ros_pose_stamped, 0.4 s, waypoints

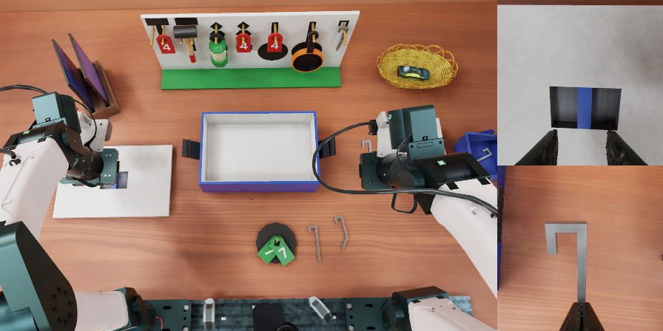R 279 -213 105, 36 4 -93, 7 -100 -1, 4. L 286 332 69, 14 4 -99, 2 -100 -4, 33. Camera 56 26 795, 32 1 -95, -1 -100 -1
right_pose: {position: {x: 0.2786, y: -0.2127, z: 0.1045}, orientation: {x: -0.982, y: -0.034, z: -0.186, w: 0.014}}
right_gripper: {position: 0.0036}
left_pose: {position: {x: 0.2857, y: 0.3323, z: 0.0691}, orientation: {x: -0.997, y: -0.007, z: -0.071, w: 0.019}}
left_gripper: {position: 0.0331}

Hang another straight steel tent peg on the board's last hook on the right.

right_pose: {position: {x: 0.3569, y: -0.1983, z: 0.1272}, orientation: {x: -0.904, y: -0.021, z: -0.427, w: 0.003}}
right_gripper: {position: 0.0000}
left_pose: {position: {x: 0.2857, y: 0.3323, z: 0.0691}, orientation: {x: -0.997, y: -0.006, z: -0.070, w: 0.019}}
left_gripper: {position: 0.0322}
